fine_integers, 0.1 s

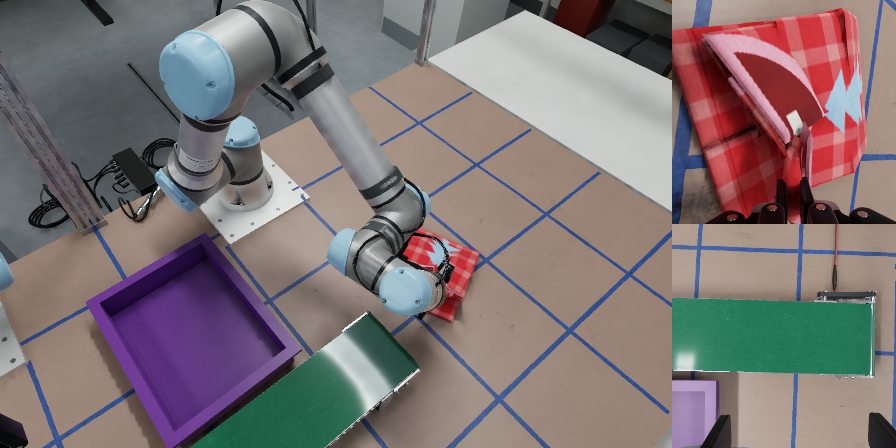R 520 -226 380, 14 -1 -99, 3 -100 2, 88. L 558 524 69, -12 61 -79, -15 77 62, 11. Camera 819 26 956, -48 39 -79, 63 78 0
51962,-22602,37971,31198,531,2206,8758,55815,52440,6854,2743,-28946,-10001,1137

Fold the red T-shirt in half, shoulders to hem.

51963,-22603,37977,31197,531,2208,8760,55813,52442,6845,2742,-28943,-10005,2519
